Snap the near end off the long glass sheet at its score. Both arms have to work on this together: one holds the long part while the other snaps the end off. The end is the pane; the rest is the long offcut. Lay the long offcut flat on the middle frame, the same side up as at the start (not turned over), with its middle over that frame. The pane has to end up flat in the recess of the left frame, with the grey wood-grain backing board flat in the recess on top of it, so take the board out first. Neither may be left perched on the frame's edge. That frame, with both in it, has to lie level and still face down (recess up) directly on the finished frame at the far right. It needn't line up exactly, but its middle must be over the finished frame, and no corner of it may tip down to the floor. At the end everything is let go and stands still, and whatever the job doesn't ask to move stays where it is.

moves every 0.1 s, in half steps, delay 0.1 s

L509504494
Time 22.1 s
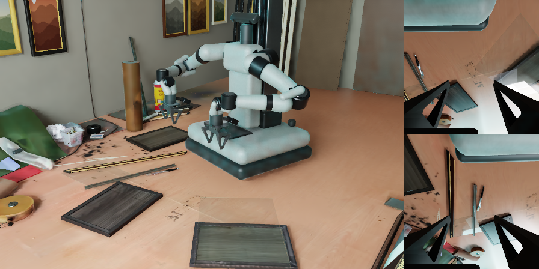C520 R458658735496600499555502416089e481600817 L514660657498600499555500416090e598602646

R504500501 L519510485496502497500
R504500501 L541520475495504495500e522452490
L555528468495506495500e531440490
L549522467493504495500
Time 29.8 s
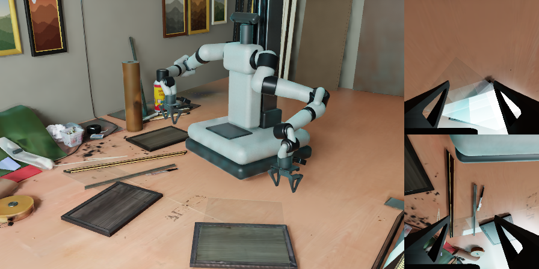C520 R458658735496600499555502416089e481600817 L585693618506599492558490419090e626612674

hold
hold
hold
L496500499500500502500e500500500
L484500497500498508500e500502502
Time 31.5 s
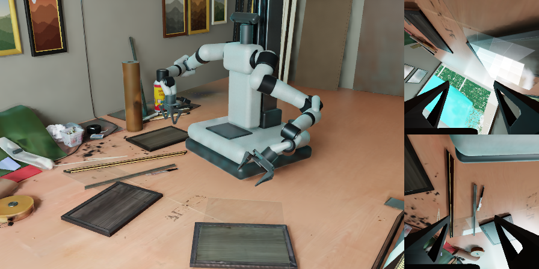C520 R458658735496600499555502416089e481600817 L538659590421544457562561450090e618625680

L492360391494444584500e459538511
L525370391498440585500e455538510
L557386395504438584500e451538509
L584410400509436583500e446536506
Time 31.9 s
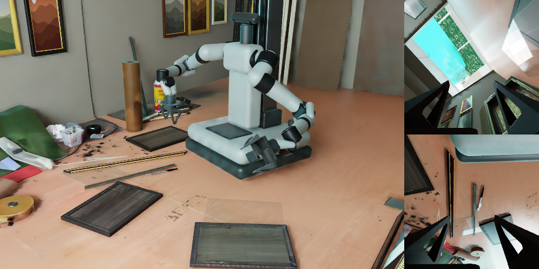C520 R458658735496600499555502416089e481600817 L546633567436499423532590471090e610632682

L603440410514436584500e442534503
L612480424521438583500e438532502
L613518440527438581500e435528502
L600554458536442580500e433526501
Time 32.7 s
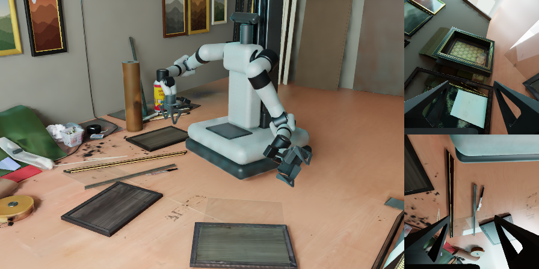C520 R458658735496600499555502416089e481600817 L581655551514521403436577508090e586641683

L456632536549474564500e435506498
L431624544548480560500e437504498
L413614551546486556500e440500497
L398596554545490551500e445498498
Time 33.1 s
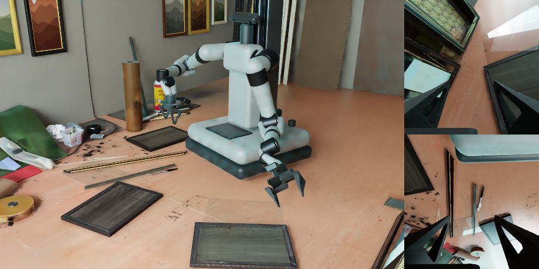C520 R458658735496600499555502416089e481600817 L569681561510558419410539517090e574641682

L396576553540494546500e450496496
L397556549533498541500e456496498
L405542547528500534500e464496499
L419530539525500527500e470496498
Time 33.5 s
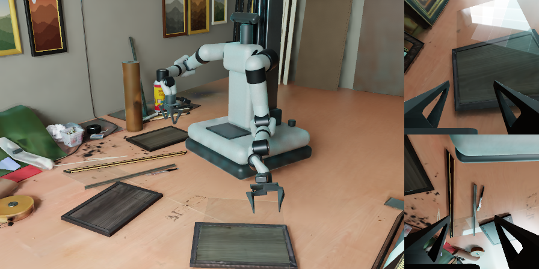C520 R458658735496600499555502416089e481600817 L552693571494576435403509521090e567641682

L439518529519502520500e476496497
L462504515508502510500e486498499
L480500506e494500501
L491498502
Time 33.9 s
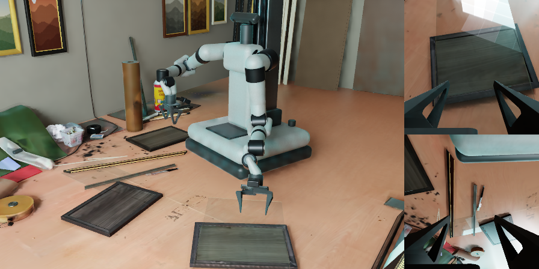C520 R458658735496600499555502416089e481600817 L546695574487579441403501522090e564641682

L494498501
L496498501
L496498499
L494498501
L496498501
L498498500
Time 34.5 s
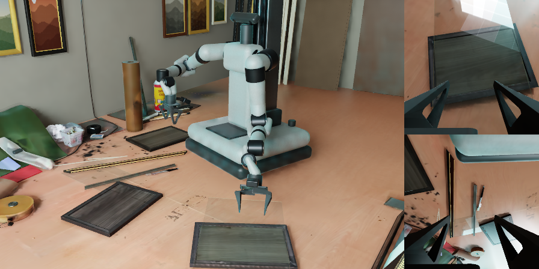C520 R458658735496600499555502416089e481600817 L545695574487580441403501523090e564641682

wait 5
R503502496498502498500e500502498
R513502484492506488500e501508496
R529502465484512477500e503516493
R540502449479522463500e504524489
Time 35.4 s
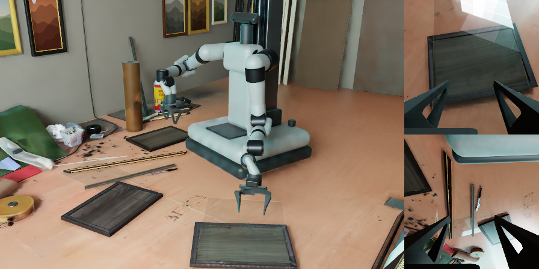C520 R461658732503600494551494414089e481601816 L545695574487580441403501522090e564641682

R550496430473528452500e507532485
R549486416466534443500e508538481
R545474401461540436500e510544478
R535460391459546429500e512546472
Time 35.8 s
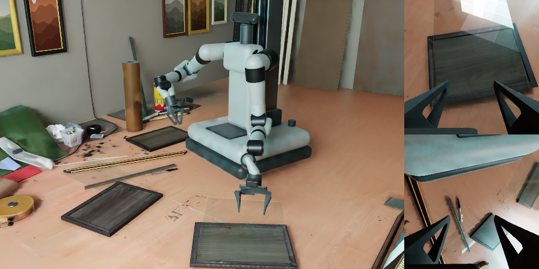C520 R472655713541583462513454412089e483610812 L545695574487580441403501522090e564641682

R520450384458550423500e512550468
R500446382461556417500e515552462
R475446385464560412500e517552456
R454452389467562408500e518552450
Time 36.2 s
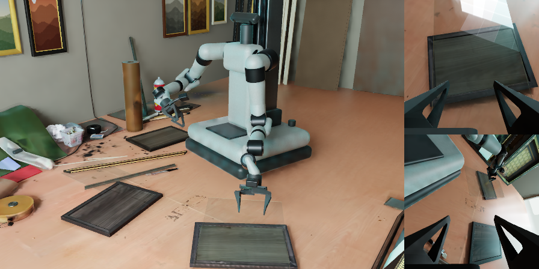C520 R471644690555535424447444436089e487619804 L545695574487580441403501522090e564641682

R436474398475562406500e518552447
R428498407482560405500e520548441
R427526413490558404500e520544439
R440558419500554402500e523540435
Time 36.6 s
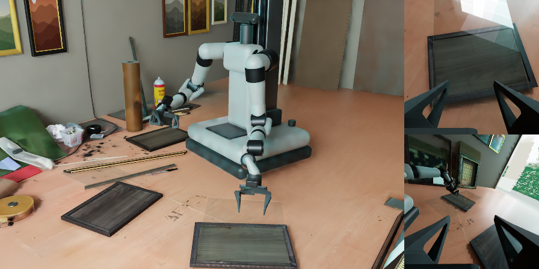C520 R459646674530498405405487471089e490628795 L545695574487580441403501522090e564641682

R460582421508548404500e523536433
R488602424516540407500e523532431
R522616427523530411500e523526431
R552614431526520415500e521520433
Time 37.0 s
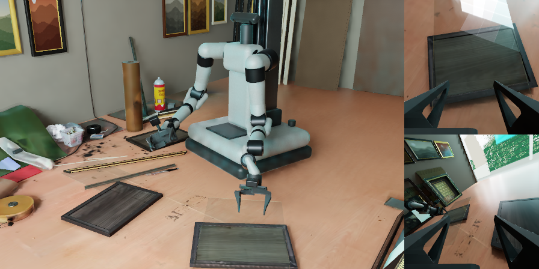C520 R456667660497501400416554503089e495634782 L545695574487580441403501522090e564641682

R580608434528512420500e521516433
R601596438528504428500e521512435
R615576443529498434500e518508438
R622558450527492442500e517504444
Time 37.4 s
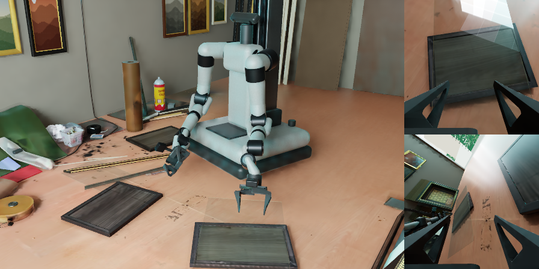C520 R479691647501527404461589524089e500638769 L545695574487580441403501522090e564641682

R620540460526488452500e514500448
R610528468522488459500e511498455
R596516476519488467500e509496461
R577508480515488474500e506496469
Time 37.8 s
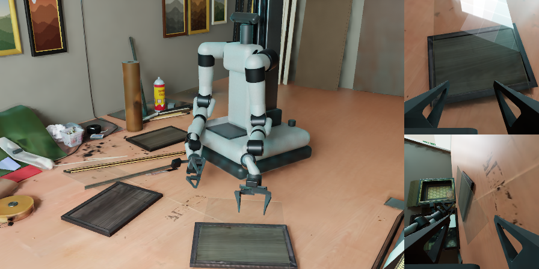C520 R501697642518539410485592536089e503638761 L545695574487580441403501522090e564641682

R556502486510490481500e505496476
R530498492506494491500e501498486
R511498496e499498494
hold
